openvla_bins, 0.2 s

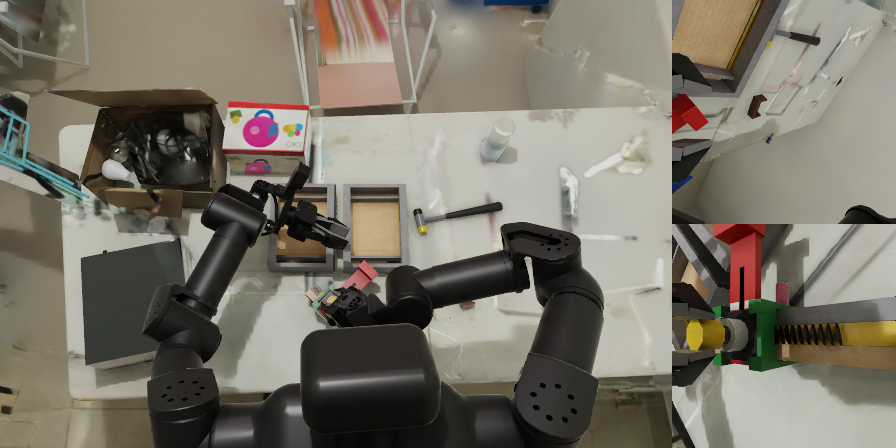R -8 172 1194, -34 -4 94, -71 67 -23, 26. L 13 30 1215, 91 38 16, -7 54 -84, 40. Camera 1308, -1 -33 -94

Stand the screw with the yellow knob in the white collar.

128 128 128 128 128 128 101 128 128 128 128 128 128 96
